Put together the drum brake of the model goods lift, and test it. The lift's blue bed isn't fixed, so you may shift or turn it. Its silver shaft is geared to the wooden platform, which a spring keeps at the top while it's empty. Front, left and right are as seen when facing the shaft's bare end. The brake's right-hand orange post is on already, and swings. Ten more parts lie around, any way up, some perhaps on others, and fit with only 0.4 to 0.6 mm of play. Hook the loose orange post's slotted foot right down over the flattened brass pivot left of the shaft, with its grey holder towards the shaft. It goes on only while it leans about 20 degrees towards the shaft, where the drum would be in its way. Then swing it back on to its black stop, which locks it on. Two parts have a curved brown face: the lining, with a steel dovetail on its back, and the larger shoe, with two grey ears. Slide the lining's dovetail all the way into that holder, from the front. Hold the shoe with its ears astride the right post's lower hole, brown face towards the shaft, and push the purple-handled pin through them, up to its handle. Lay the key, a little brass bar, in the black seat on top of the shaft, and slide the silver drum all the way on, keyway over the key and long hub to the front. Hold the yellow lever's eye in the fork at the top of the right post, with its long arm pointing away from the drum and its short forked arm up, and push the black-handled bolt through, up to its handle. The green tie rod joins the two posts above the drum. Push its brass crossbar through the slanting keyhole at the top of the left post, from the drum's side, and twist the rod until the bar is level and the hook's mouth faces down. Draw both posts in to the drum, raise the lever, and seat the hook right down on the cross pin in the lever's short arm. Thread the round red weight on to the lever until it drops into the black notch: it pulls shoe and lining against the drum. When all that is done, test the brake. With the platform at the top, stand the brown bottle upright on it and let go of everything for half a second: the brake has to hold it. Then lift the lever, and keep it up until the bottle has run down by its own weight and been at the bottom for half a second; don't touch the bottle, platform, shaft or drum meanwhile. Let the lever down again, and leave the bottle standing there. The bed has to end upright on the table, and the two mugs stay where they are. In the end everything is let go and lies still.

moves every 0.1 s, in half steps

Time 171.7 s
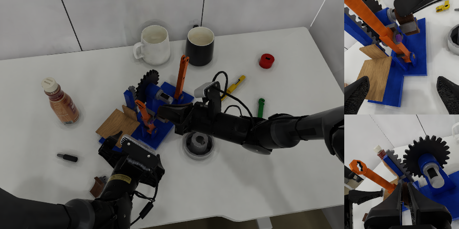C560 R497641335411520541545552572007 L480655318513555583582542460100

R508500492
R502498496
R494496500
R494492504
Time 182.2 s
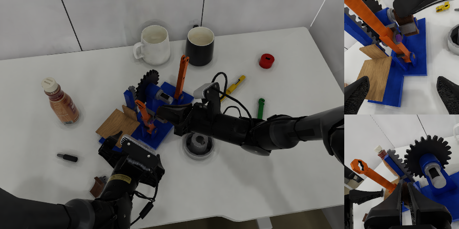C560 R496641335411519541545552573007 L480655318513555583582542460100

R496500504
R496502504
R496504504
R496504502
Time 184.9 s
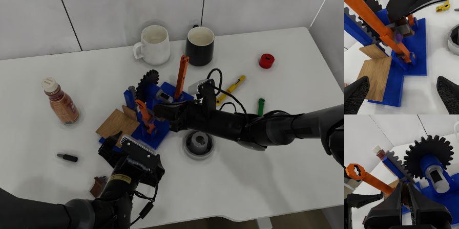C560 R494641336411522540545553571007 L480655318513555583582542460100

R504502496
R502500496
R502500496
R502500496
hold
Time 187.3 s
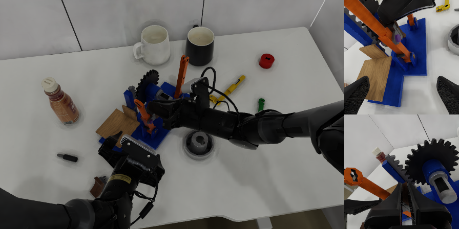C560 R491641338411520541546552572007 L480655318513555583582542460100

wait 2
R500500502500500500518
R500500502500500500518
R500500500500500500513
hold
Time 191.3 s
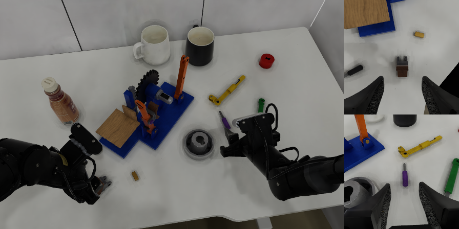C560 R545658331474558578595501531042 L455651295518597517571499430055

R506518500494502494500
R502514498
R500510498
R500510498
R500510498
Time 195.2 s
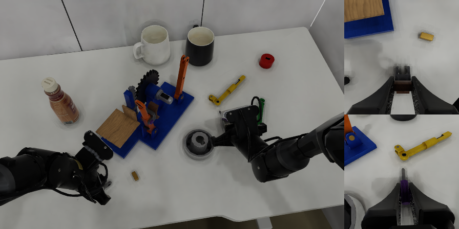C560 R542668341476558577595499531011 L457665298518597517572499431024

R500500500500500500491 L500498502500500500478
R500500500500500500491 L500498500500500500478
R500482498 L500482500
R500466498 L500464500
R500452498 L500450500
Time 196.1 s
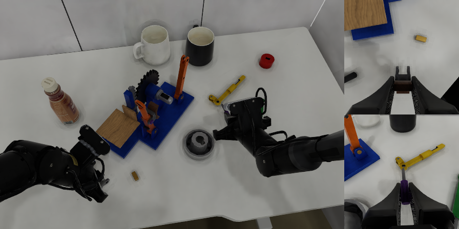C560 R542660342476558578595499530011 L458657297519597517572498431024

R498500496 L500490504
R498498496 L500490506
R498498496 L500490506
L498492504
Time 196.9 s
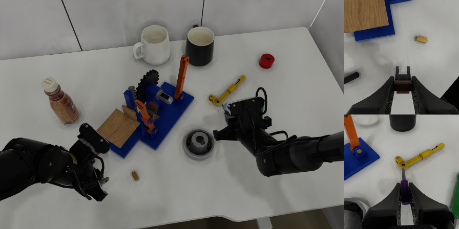C560 R542660341476558578595499530011 L458656298518597517572499431024

R518492499490502495491 L509476517508498496490
R536486496482506493491 L518452533516498493490
R550482497476510491491 L526434545523496489490
R542486498482510493491 L522448535519498491490
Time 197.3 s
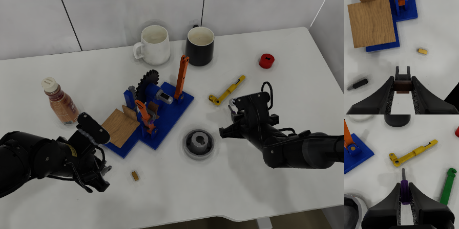C560 R547657340480566573596498528011 L460649303521594526573502432024

R528486494480504499491 L520446531517498491490
R517482487478498503491 L522440531519498491490
R513478485474494507491 L526428537523496487490
R509482488480496505491 L520444529517496491490
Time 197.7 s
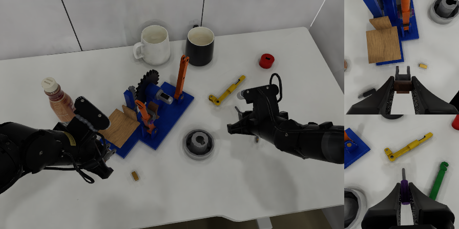C560 R550655338480573565596501528011 L463640308525590534574505433024

R497482488481492509491 L519440525517496489490
R487478487483488513491 L521432525519498489490
R481472487481484517491 L525420527521498487490
R482478491485488513491 L519438521517498489490
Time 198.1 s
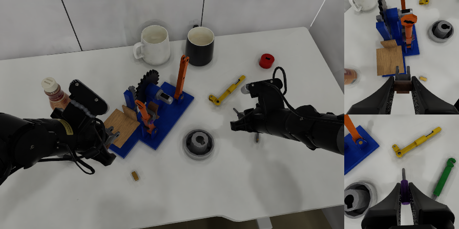C560 R549651336471578556594511532010 L467630313530585544576507435024

R480478493489486513491 L517438517517496489490
R476476493491484516491 L519430515517496487490
R470468494491482520491 L523416517519496485490
R476472499493486516491 L517434515515498487490
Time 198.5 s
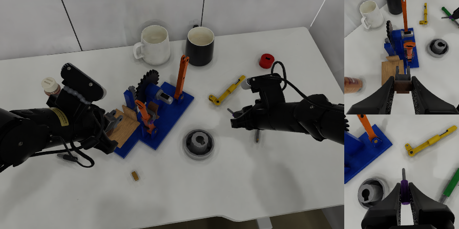C560 R544647335459578547589523540010 L470617316535577553578508438024

R474472501495486518491 L521436519513498489490
R472472502497484520491 L529436526513496487490
R466466506497480524491 L534424530513496485490
R472474504497484518491 L527448526511496489490
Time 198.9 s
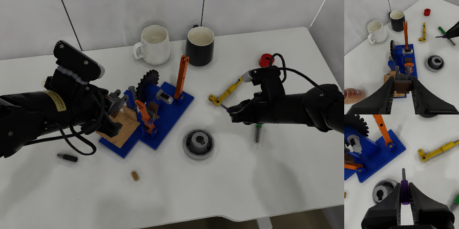C560 R540642335447574543582532547010 L474605320539570560580507440024

R474480507497484518491 L534476538502498492490
R473482509497484520491 L545498555496498496490
R469478512497482524491 L556504569494496496490
R475482511497486518491 L541506550
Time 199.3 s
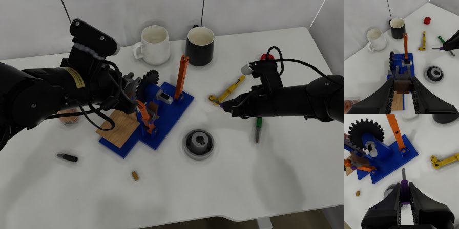C560 R536639337437568537574540554010 L481604328540570560581504441024

R477486515499486520491 L537520548494498500490
R477488519499484522491 L539534552494498502490
R475486525499482526491 L549546561492498502490
R479488519499486520491 L538538546494500502490
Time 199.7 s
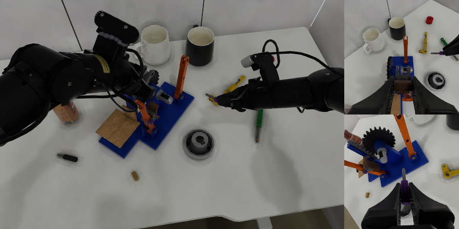C560 R532637340427560531565548559010 L486609336538573557582502443024

R483496523499488520491 L536542544494500502490
R482504531499488524491 L536548546492500502490
R482506539498486528491 L541558550490498503490
R486504529499488524491 L534550538492498502490
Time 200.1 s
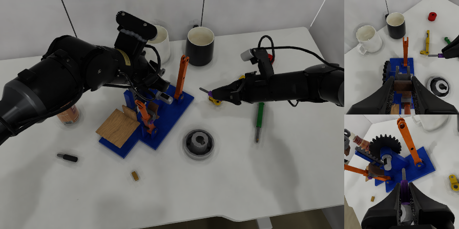C560 R529638344419553527556554562010 L491616343537576554582501443024

R490522536497490524491 L530552532492498502490
R492542544494490528491 L528556534494500504490
R493552550494492530491 L530560536494500504490
R484538543495494522491 L530564534492500504490
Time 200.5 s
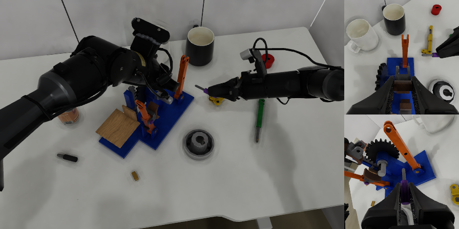C560 R528644351412543522546563563010 L495625348534579551583500444024

R474518533497496514491 L526560529494500504490
R475502519500498508491 L519542521
R482498507500498506491 L517536515496500502490
R488498501498498506491 L517532515
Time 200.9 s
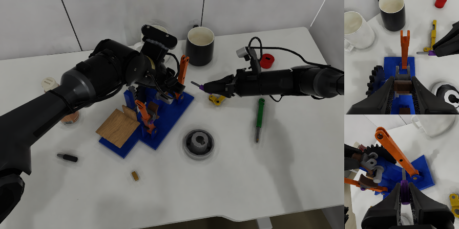C560 R525646355410539521543564563010 L498634352532582547583500444024

R494500500 L517530515498500500490
R496500500 L513528511
R496500498 L513530511496500502490
R494500498 L513532511
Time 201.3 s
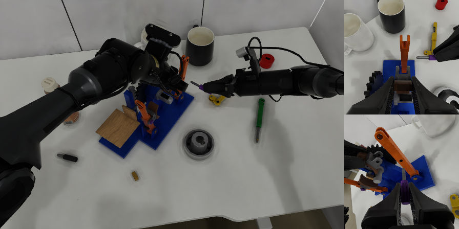C560 R525647355410538521542565563010 L500635354533582548583499444024

R496500498 L512534509
L510530507
L510526507
L510520507
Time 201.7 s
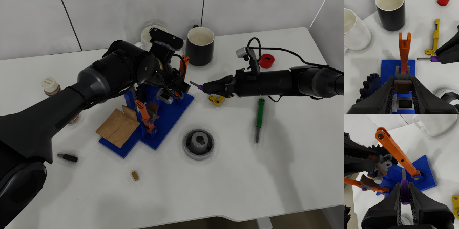C560 R524647355409537520541566563010 L501639355532583546583499444024

L508512506
L506506504
L506504502
L506502502
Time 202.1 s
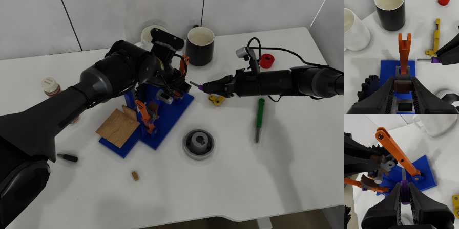C560 R524647355409537520541566563010 L501640356532583546583499444024

L504504500
L504504500
L504504500
L504504500
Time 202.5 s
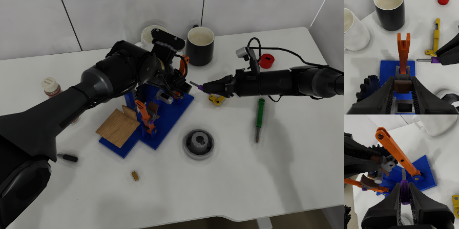C560 R524647355409537520541566563010 L502641356532583545583499444024

hold
hold
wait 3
L502502504500500502490
L504506506
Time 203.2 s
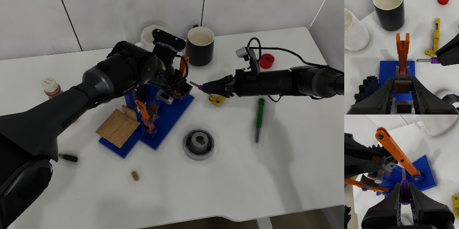C560 R524647355409537520541566563010 L502641356531583546583499444024

L504506504
L500506500
hold
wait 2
L498502500
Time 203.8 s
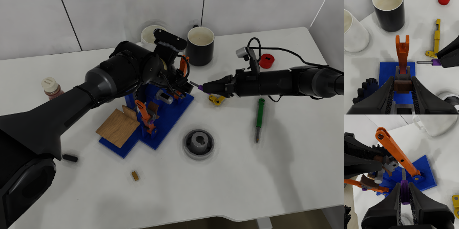C560 R524647355409537520541566563010 L502641357531583546583500444024

L500502500
L500502502
L502504502
L502502504
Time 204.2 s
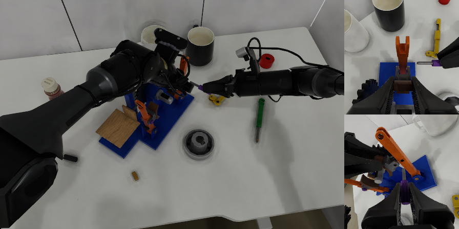C560 R524647355409537520541566563010 L503642357531584545583500444024

L502502504
L502502504
L502502504
hold
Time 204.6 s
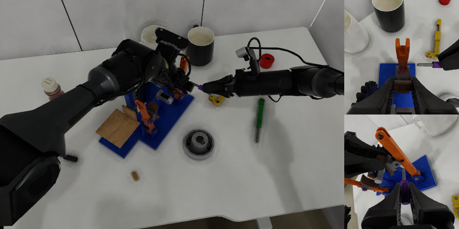C560 R524647355409537520541566563010 L503642358531584545583500444024

hold
hold
hold
R496500504 L504502504
R492498508 L506504508
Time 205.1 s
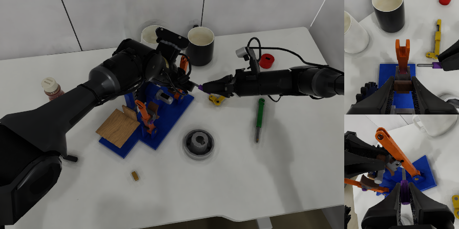C560 R524647355409537520541566563010 L503642358531584545583500444024

R487498509500498502491 L507504512
R485498509 L509504513
R490500505 L506502508
R494498502 L502502504
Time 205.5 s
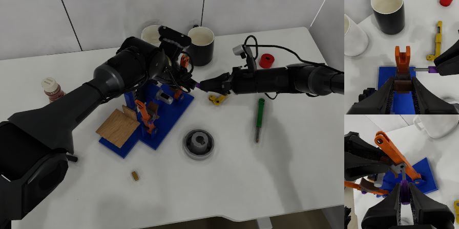C560 R523646357409536520540566563010 L505643360531584545583500444024

hold
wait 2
R496500500
R492500502
R494500502
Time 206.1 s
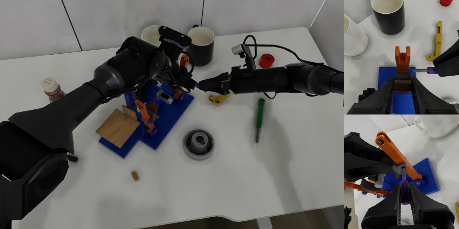C560 R522646357409536519540566563010 L505643360531584545583500444024

hold
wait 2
R500500502
R498500504
R496500504
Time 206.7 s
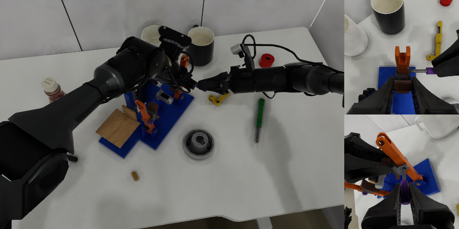C560 R521646357409536519539566563010 L505643360531584545583500444024

R496502504
R496502504
R496500506
R498500504
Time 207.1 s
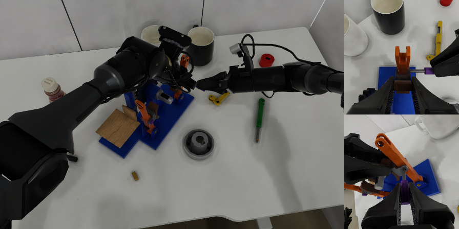C560 R521646357409536519539567563010 L505643360531584545583500444024

hold
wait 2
R496500504
R494500506
R494500506 L500500500
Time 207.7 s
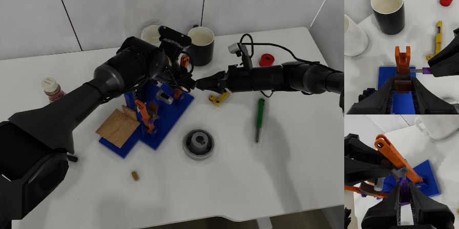C560 R520646358409536519540566563010 L505643360531584545583500444024

R494500506
R496500504
R498500504
hold
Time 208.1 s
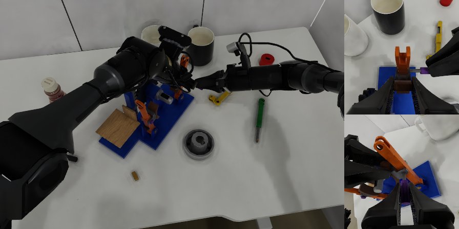C560 R519646359409536519540566563010 L505643360531584545583500444024

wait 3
R496500504
R490500507
R485500509
R483500511
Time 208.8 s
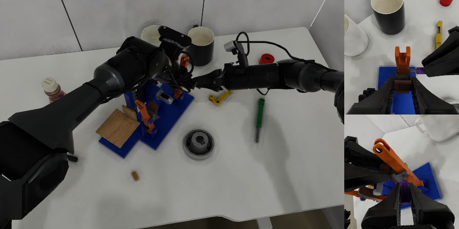C560 R518646359409536519540566563011 L505643360531584545583500444024

R490500507
R490500507
R488500507
R490500507
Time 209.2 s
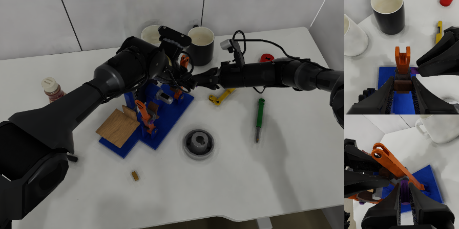C560 R516646361409536519540566563011 L505643360531584545583500444024

R494500506
hold
hold
hold
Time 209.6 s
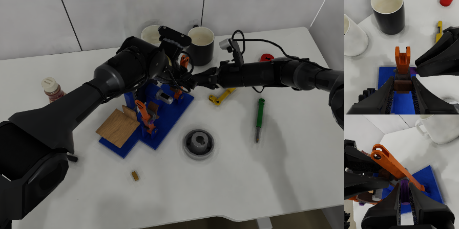C560 R515646361409536519540567563011 L505643360531584545583500444024

R498500502500500502519 L502500500500500500518
R498500502500500502519 L502500500500500500518
R498500502500500502514 L500500498500500500514
R502500498 L500502498
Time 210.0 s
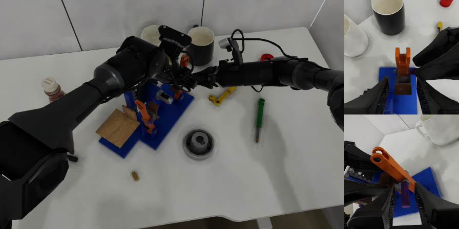C560 R515646362409535520540567563028 L505643360531584546583500444040

R502502496
R502502496
R502502496
R502502496
R500502496
R500502496
R500502496
R500500496
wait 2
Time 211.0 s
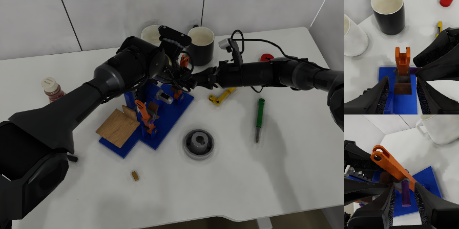C560 R515646361408535519539567563028 L505643360531584545583500444040

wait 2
R528490496 L495484490
R557480489 L489466481
R553482491 L489468483
R532474470496496492500 L489460483
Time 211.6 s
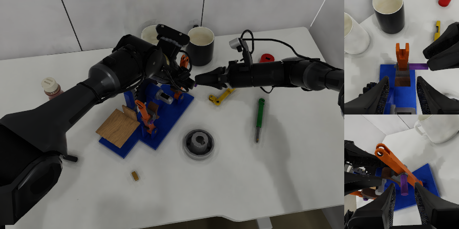C560 R521644360408535519539568562028 L503640358531584545583500444040

R505470444491490485500 L487458481
R497472440491490485500 L487464481
R488476433489488483500 L493474488
R480480427487488481500 L496486494
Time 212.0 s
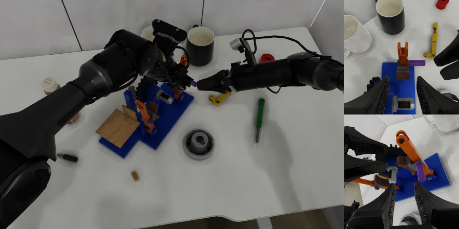C560 R520639350410542512540569561028 L502635356531584545583500444040

R476482419483488479500 L498494496
R485488445489494483500 L498496498
R491494445489496481500 L498496498
R491496437489496477500 L498494498
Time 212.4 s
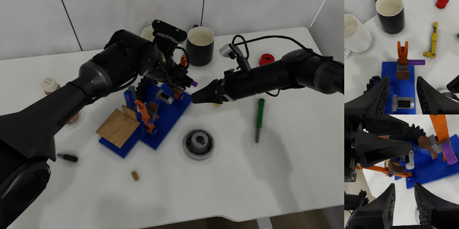C560 R517636339413550502541570558028 L502635356531584545583500444040

R492496423488494471500 L500494498
R493498446493496478500 L500496500
R499502446493498476500
R503504438494500472500
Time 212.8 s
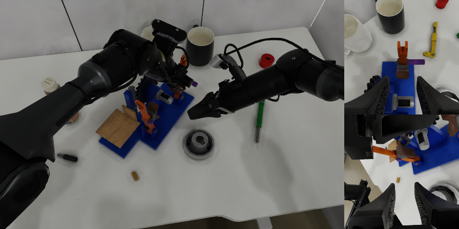C560 R515635327420560495547568557028 L502634356531584545583500444040

R506506432492500469500
R510508426494502464506
R514514427494504460506
R515514445498504466500
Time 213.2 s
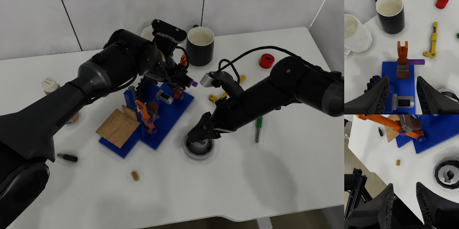C560 R516635315430571490556562554033 L502634356531584545583500444040

R519518451502508464500
R523520449504510458500
R524524457511514455500
R524526467515516453500
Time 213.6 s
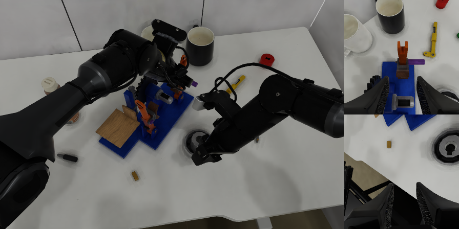C560 R519638302451586490571547553033 L502634356531584545583500444040

R515526489524520457505
R502524502530522460505
R475522519538522468500
R452522529543520474500
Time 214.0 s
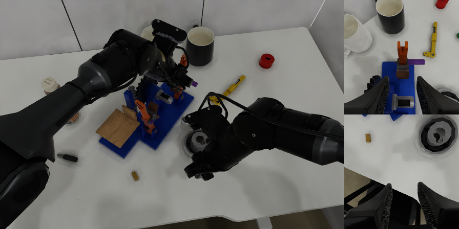C560 R519643298473596505583521551038 L502634356531584545583500444040

R428520534543516486500
R410518533540512496500
R402516529536508502500
R399518518532504508500
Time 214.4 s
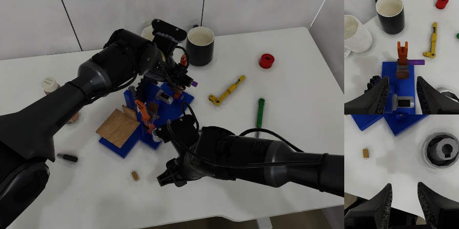C560 R508648301482595525587504550038 L502634356531584545583500444040

R399520510528500510500
R404518505523498511500
R424510504517498513500
R434508502513498513500
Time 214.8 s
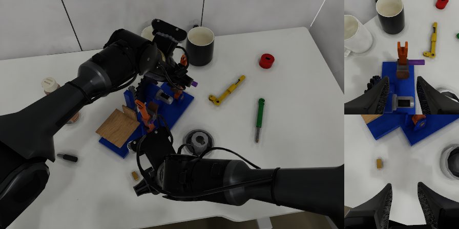C560 R497653300481592534586499550038 L502634356531584545583500444040

R438506501509498513500
R440506497509496511500
R446504497507496510500
R452502497507496510500
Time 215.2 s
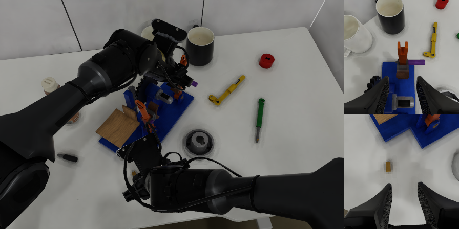C560 R492656299480591537586499551038 L502634356531584545583500444040

R458500500505498510500
R460498500505498510500
R460498500505496510500
R460498500505496510500
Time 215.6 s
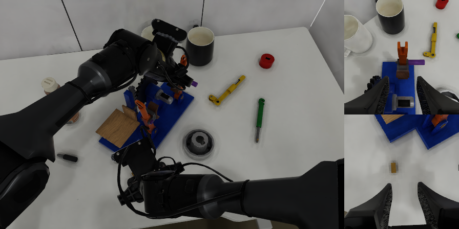C560 R489657298479590538586499551038 L502634356531584545583500444040

R462498500505496510500
R468496502505496510500
R472492502503498510500
R474490505504498508500
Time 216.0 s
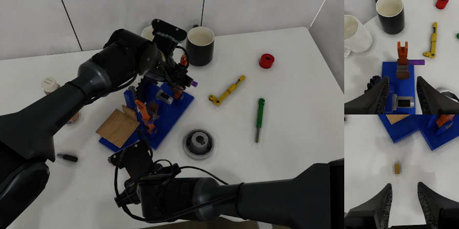C560 R487658298478589539585499552038 L502634356531584545583500444040

R476492503504498508500
R478492503502498508500
R480492503502498508500
R482492503502498506500
